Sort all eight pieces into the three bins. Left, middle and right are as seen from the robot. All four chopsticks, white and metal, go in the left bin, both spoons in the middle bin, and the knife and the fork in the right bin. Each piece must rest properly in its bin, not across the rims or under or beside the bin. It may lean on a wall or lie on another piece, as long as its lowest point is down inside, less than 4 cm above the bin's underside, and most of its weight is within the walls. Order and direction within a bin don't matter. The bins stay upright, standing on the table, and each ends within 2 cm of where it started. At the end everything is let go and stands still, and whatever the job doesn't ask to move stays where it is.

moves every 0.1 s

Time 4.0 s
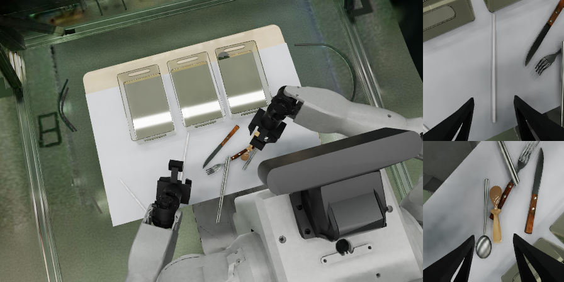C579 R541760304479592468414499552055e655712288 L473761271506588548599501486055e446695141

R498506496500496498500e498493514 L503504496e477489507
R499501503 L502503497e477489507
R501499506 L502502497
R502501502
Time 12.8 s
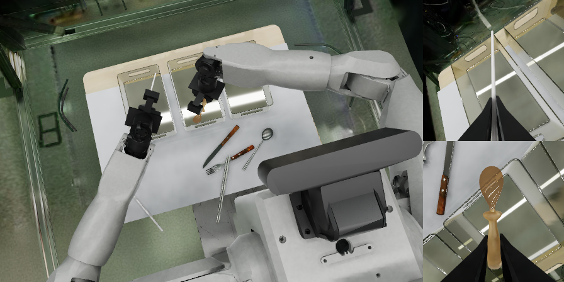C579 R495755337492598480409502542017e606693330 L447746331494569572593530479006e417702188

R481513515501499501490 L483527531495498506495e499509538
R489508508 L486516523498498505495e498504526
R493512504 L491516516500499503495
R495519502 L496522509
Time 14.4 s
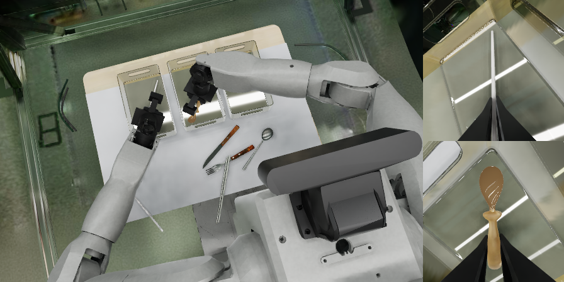C579 R489776343491598481409500542017e596700325 L443776338490574567592533478006e420708200

L499500503e496497503
R499498501 L500497503e496496503
R499496501 L499494503
R499496501 L496494503
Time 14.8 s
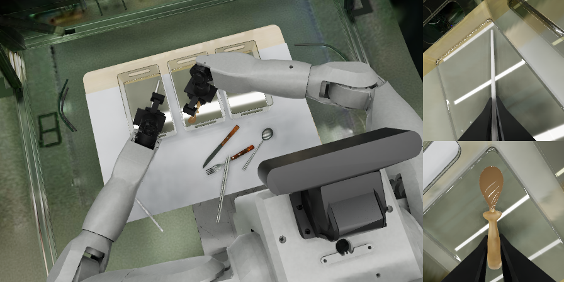C579 R489777342491598481409500541017e596700325 L444777338490573567592533477006e419708201

R500497501 L497495502
R500498501 L499497501
L499498501
L499498501
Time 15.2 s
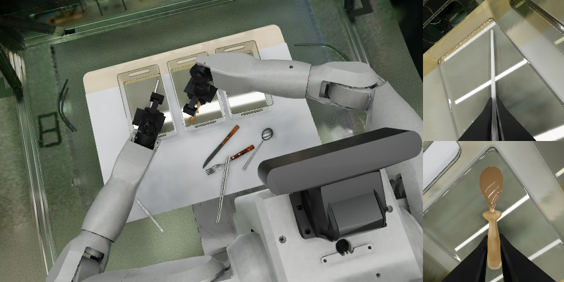C579 R489777342491598480409500541017e596700325 L443777338490573568592533478006e419708201

L500498501
hold
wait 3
R500500500501500500514 L500500500501500500514
R500500500501500500514 L500500500501500500513
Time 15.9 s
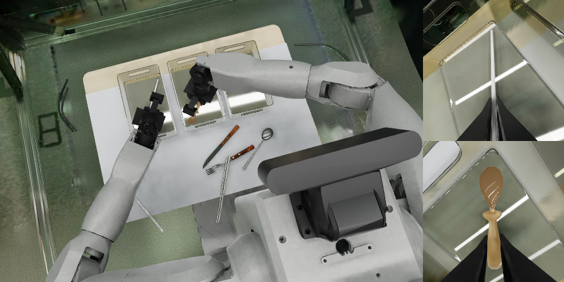C579 R489777342491598481409500541018e596700325 L443777338490572568592534478007e419708201

R500499500500501500512 L500501499500500500510
hold
hold
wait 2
R505484495 L503478497
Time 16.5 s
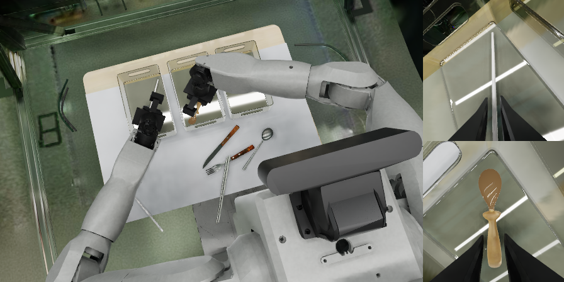C579 R489776341491598481409500542029e597700325 L443775338490572568592534478017e418707200

R509467490 L506455494500500499500
R516460487501500500500 L514446486504501496500
R519460489502501500500 L520455476505501494500
R522471488502502499500 L527477467503501493500
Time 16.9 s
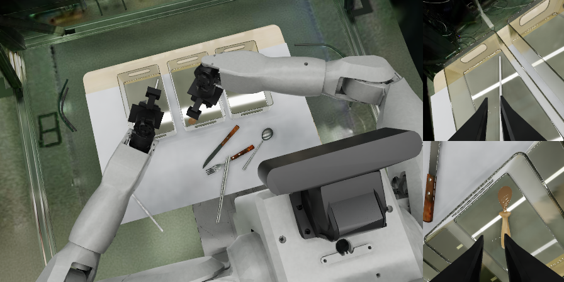C579 R494764336491598482409500542029e604696328 L446754336492567574593532482017e414701196

R522479488502503499500 L531494465501502493500
R520482488502502499500 L530496469501502493500
R514489493 L518498480500501496500
R514490493502502499500 L514497482501500497505
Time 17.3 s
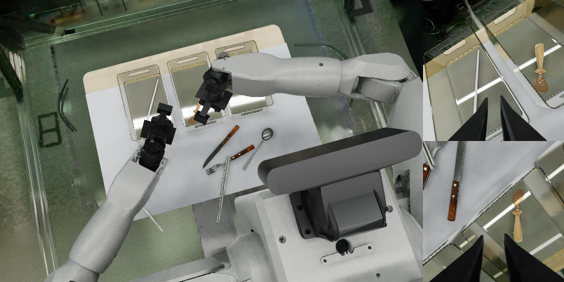C579 R501756331492598484410500544029e612694329 L458753323500568573595523478017e414698186

R519489491502503498500 L519499478501500496505e499492486
R523487486502502499500 L527499472501501494500
R516492494 L519504478499501496500
R518497492502501499500e516491502 L518506479499500496505
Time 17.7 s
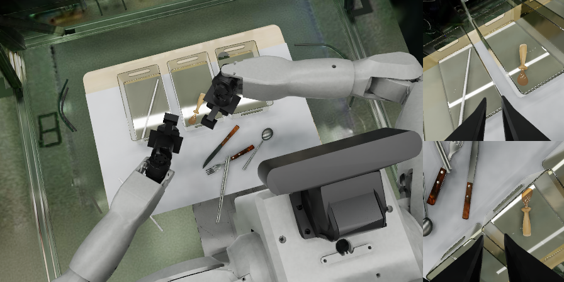C579 R507752327492599487412499547029e619692328 L465752316504566575596518479021e414695181

R521498488502502498500e519491501 L522506476499499495505
R524495485502502499500 L527504472499500494500
R517496493 L519505480499500496500
R518502492501502499500 L518507480498500497506
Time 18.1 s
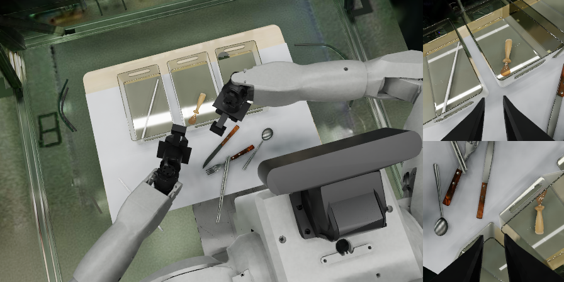C579 R515751322494599490413500550029e627690328 L473753307507566574597512480027e415694175

R521505489502502499500 L522508477497500496506
R525505483502502499500 L527507474498500494500
R519506488 L520507480498500496500
R517507490501501499500 L519509480497500497505e512505486
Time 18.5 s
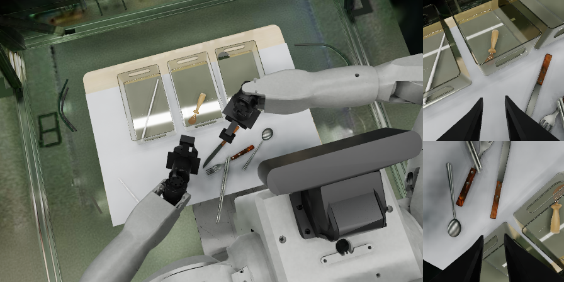C579 R523753317495600492414500552029e634690325 L482756298511568572598506479031e418694171

R518509489502502499500 L521509478496499496505e514507485
R523510484 L527509474496499494500
R518509489 L518508481496499496500
R516510491500501499500 L518509481495500497500
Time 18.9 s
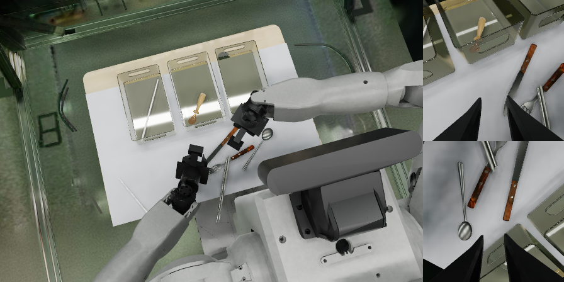C579 R530756313496600493415501553029e640690322 L489760290514571569598500480035e422696166

R517513489 L521510479495499497500
R520514486e520510481 L525510476495499496500
R518512488e517511482 L519508482496500496500
R517515487 L519510481496500497500
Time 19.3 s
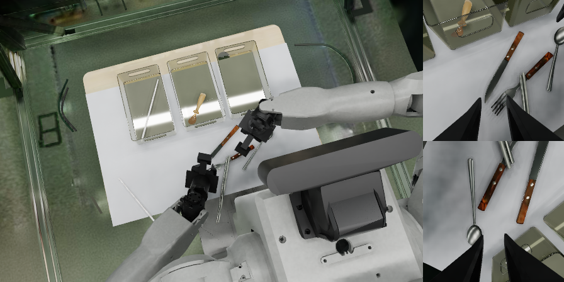C579 R536761309496600494416500554029e645693317 L497763283516574565598495480035e425697163

R516517488 L521511479497499499500
R516517488 L523512477497499499500
R515514489 L519510482498500497500
R511514491e509509485 L513510487
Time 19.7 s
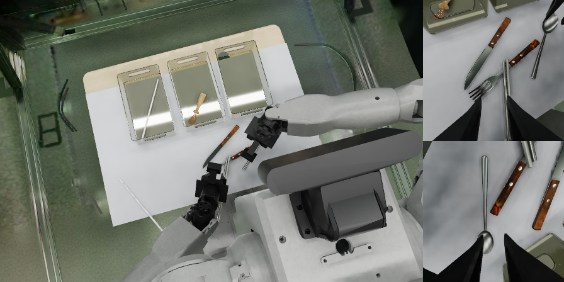C579 R541767305497600494416501554029e650694313 L505767275518576562598492481035e430699159

R505513496e507511486 L509511490e512504490
R506514493 L508512490e513505490
R507513494 L511510489
R505509498 L509508490
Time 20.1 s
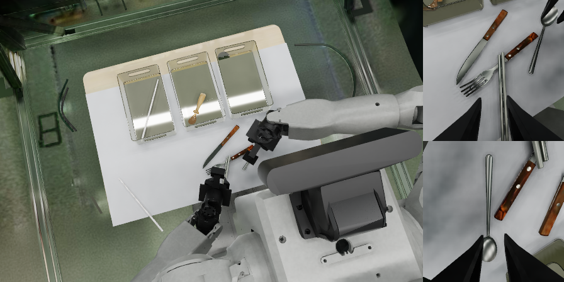C579 R543770304496600493416500554029e651697310 L508770272518576563598493481035e433700156

R503507499 L506506494
R503507498 L505506495
R503507498 L505506495
R503507498e503505492 L505505495
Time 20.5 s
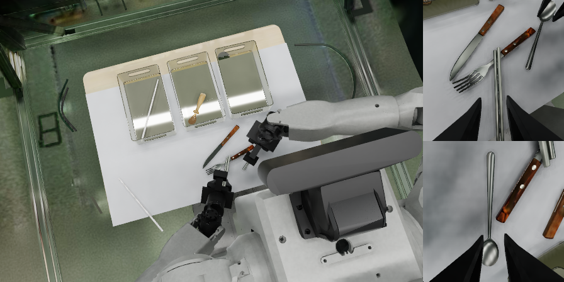C579 R543772303496600494416500554029e651698309 L510771271518576563598493481035e434700156

R504507498e504506491 L505505495
R503505496 L504504496
R503502498 L501503498
hold
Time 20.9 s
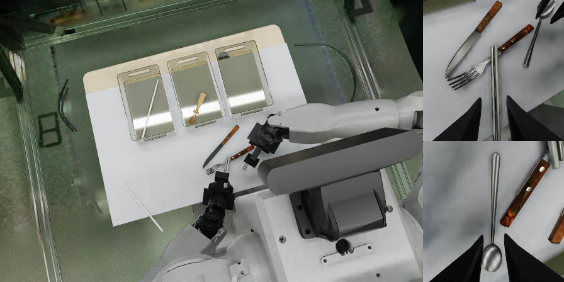C579 R544774302496600493416500554029e652699307 L511773269518576563598493481035e435700155

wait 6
R501505500501501500500 L501504499499498499500
R501509500501502500500 L502508499499497498500
R501511499 L503510498499497498500
R501510498499502500500 L503509498
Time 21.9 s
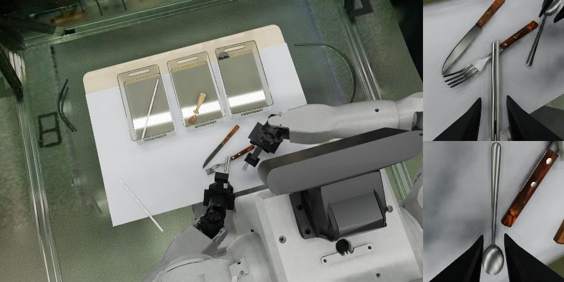C579 R545777303496600494416500555029e653700306 L511775269517576563598491484035e437701154

R500508498 L503506498500498498500
R500508497 L502506499
R499508498 L502507499
R499506498 L501506499
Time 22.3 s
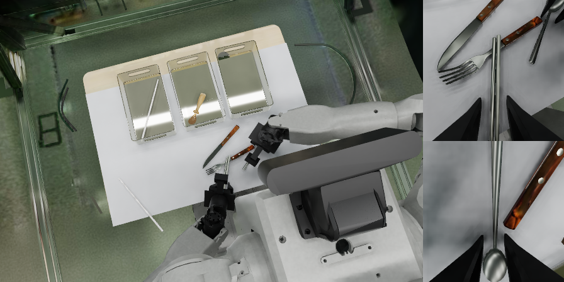C579 R546780304497600495417500556029e653700305 L511778268516576563599490486035e438702154

R498503497 L502502499
R497501497 L501501500
R497502497500501501471 L501502500499501500465
R497502497500501501471e499505495 L501502499499501500465
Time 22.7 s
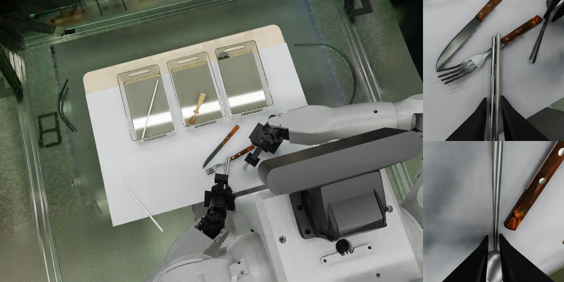C579 R546780303497600494417501556011e653701305 L511779268517576563599490486016e439702153

R497502498500500501485 L501501499500501500480
R498502498500500501495 L501501498499500499489
R498501500500500501495 L501501499499500499489
R498501500500500500495 L500501499500500500489
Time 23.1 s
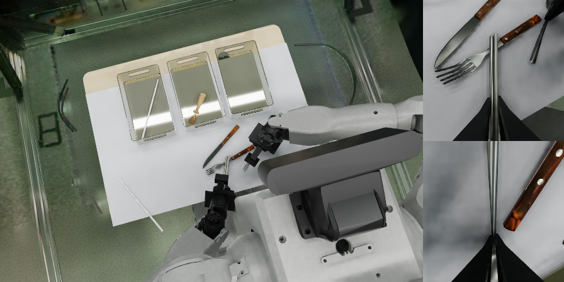C579 R546780303496600494418500557006e653701304 L512779268517576563598490486011e439702153

R498501500
R498501500
R498501500
R498501500
R498501500
hold
R498501500
R498501499
R498501499
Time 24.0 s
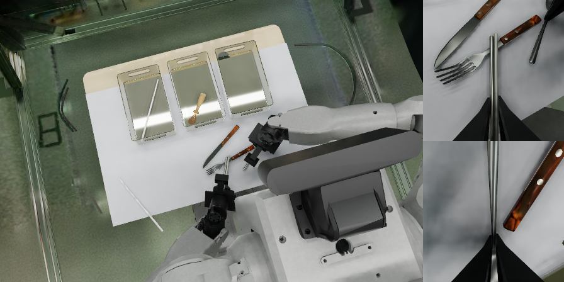C579 R546780303497600494418501557006e653701304 L512779268517576563598490486011e439702153

R497483497 L490482509
R497464493 L480463517
R490454498 L470456529
R484454511501499501495 L466459537
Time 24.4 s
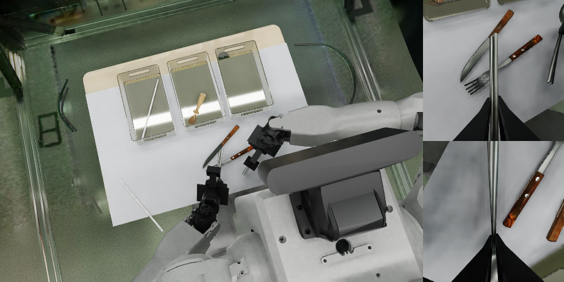C579 R543769300497600493417501556006e652700307 L504768274517577562598489486011e433699156

R481465519500498501495 L471471533503501500490
R479474517499496502495e484499513 L476476529505501501490
R479479514498495501495e483500513 L478478527505500501490e492498508
R488488509498497500495 L488484517503500500490e498500503
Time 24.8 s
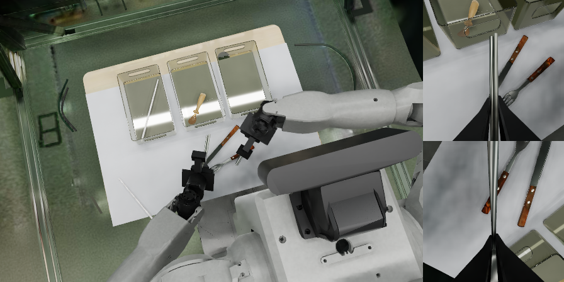C579 R536759306495600492415500552006e647698312 L494761284517575564598491485011e427697161

R486489510497496500495 L487485519506500501490
R483488515497495501495 L485484522509500501490
R479486520497494501495 L478481527510500502490
R484487515499496501495e485490517 L481486521507500503490
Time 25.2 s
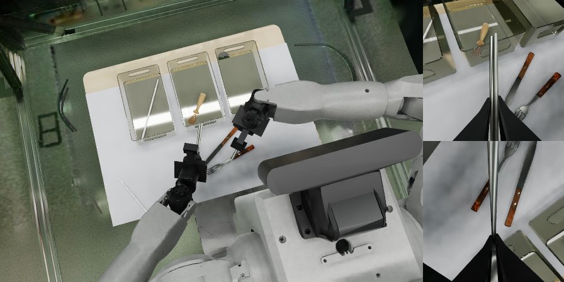C579 R530756311495599487411501546006e641698316 L488756292516569571599493485011e425696163

R485490514498496501495e485489517 L483487520506500502490
R482490518497495501495 L481485524507500502490
R478490524498495501495 L478484527507500503490
R483490515499496501495 L482486522505500503490
